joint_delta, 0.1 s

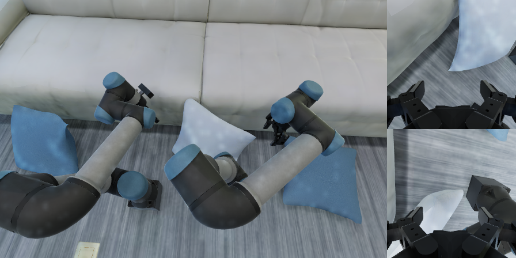R joints -230 -118 121 -79 -90 29, 248 -342 410, -16 18 -97, -97 -20 12, 85. L joints -193 -111 130 -115 -111 32, 342 217 364, 1 -38 -93, -71 -65 25, 85. Camera -156 -19 1214, 46 3 -89, 6 -100 0

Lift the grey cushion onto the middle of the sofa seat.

R388580541510500583500 L538577579356389571500
